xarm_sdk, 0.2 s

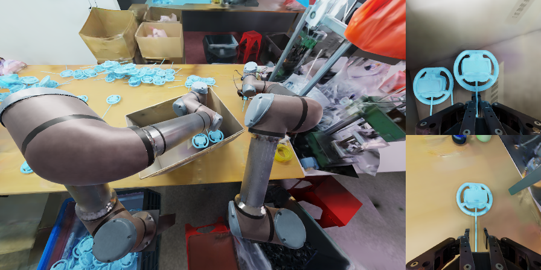R 835 -390 54, 18 -25 -95, -36 -92 17, 30. L 523 3 72, -13 1 -99, -11 99 3, 4. Camera 75 18 755, 51 -5 -86, -5 -100 3
right.set_servo_cartesian([834.9, -389.7, 54.0, 169.8, -14.8, -18.8])
right.set_gripper_position(294)
left.set_servo_cartesian([522.5, 3.0, 71.6, 178.4, -7.5, -173.4])
left.set_gripper_position(44)

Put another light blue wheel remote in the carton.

right.set_servo_cartesian([841.8, -397.3, 25.6, 169.8, -14.8, -19.1])
right.set_gripper_position(284)
left.set_servo_cartesian([527.4, -2.3, 43.2, 179.0, -7.6, -173.8])
left.set_gripper_position(0)
